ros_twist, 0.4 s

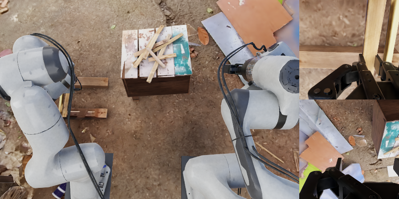R 344 -320 639, 48 -1 -88, 1 100 0, 88. L 455 453 158, 8 1 -100, -4 100 1, 21. Camera -37 -22 1402, 32 2 -95, 4 -100 -1

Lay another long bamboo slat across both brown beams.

right_twist: {linear: {x: 0.000, y: 0.000, z: 0.000}, angular: {x: 0.00, y: 0.00, z: 0.00}}
right_gripper: {position: 0.087}
left_twist: {linear: {x: 0.001, y: 0.000, z: -0.092}, angular: {x: 0.00, y: 0.00, z: 0.00}}
left_gripper: {position: 0.000}
